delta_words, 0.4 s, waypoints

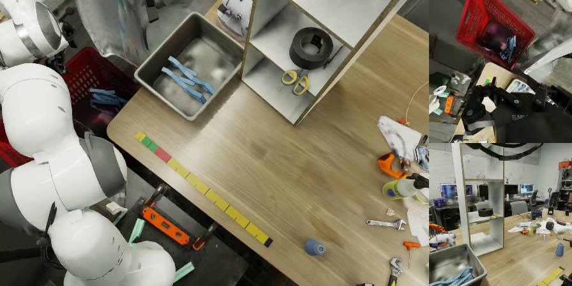R -440 956 507, 2 100 0, 16 0 99, 79. Camera 1320, 1 97 24, 100 -1 0

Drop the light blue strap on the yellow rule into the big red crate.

R right 1 down 1 near 10 tipleft 1
